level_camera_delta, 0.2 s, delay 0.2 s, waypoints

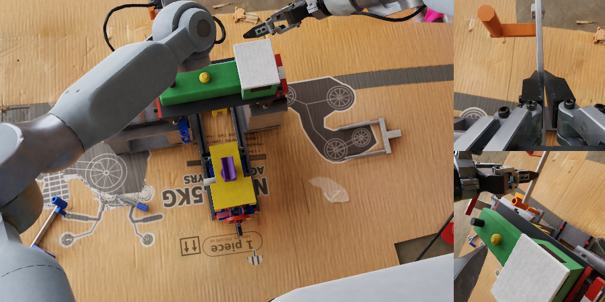R 57 893 490, -74 67 1, 51 57 64, 100. L -103 984 538, -13 86 48, 96 -1 27, 6. Camera 1206, 0 96 27, 100 0 0

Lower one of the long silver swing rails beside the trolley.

R499500501500500500501 L500506498500499499494
